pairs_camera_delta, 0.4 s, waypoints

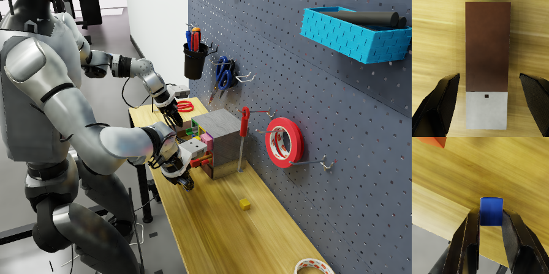R -48 125 829, 28 60 75, 71 39 -58, 18. L -100 -56 1092, 36 66 66, 48 48 -74, 61. Camera 605, 0 -84 -55

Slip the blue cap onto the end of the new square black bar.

R: position x=-44 y=-64 z=+72 rotation rx=-0.4 ry=+10.3 rz=+6.1 grip=-14 | L: position x=+0 y=+0 z=+0 grip=-1
